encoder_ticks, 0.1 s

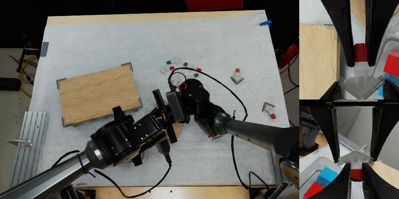R joints 40 101 -41 -41 -69 -55, 207 80 152, -32 94 -8, 83 32 45, 12. L joints -56 68 -54 71 -25 6, 189 120 158, 44 7 -89, -83 -33 -44, 44. Camera 18 48 837, 36 2 -93, -1 -100 -2
2505,3198,1583,1586,1265,1419,12,1410,2821,1436,2860,1762,2115,44

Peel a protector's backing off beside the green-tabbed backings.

2497,3194,1587,1592,1257,1413,0,1409,2824,1436,2858,1762,2116,0
